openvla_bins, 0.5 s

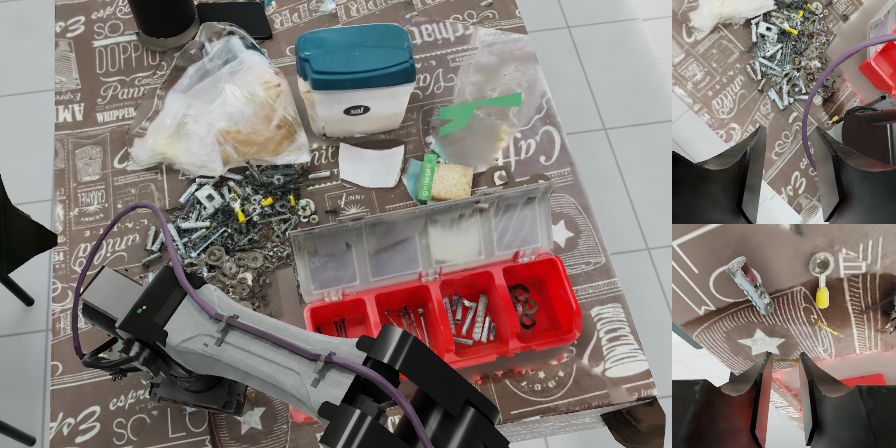R -105 195 849, 2 45 89, 19 -88 44, 22. L -292 3 712, 59 -26 76, 78 40 -47, 38. Camera 868, -2 -45 -89

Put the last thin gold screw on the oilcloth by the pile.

128 130 132 129 128 128 49 128 128 128 128 128 128 112
